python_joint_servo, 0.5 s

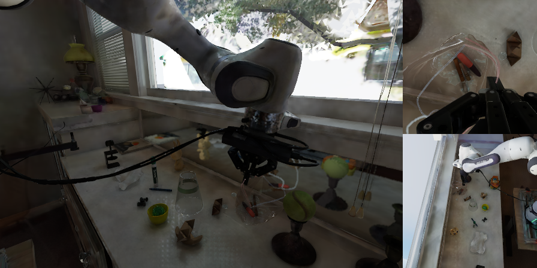R joints -21 22 2 -104 16 124 -51, 617 -159 121, 7 24 -97, -40 90 20, 2. Camera 208 -444 396, 63 72 -28, 75 -66 -2
arm.servo_j([-0.364, 0.376, 0.034, -1.817, 0.279, 2.169, -0.886])
arm.gripper.move(0.002)

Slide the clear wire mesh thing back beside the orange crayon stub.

arm.servo_j([-0.365, 0.376, 0.036, -1.818, 0.279, 2.169, -0.886])
arm.gripper.move(0.040)
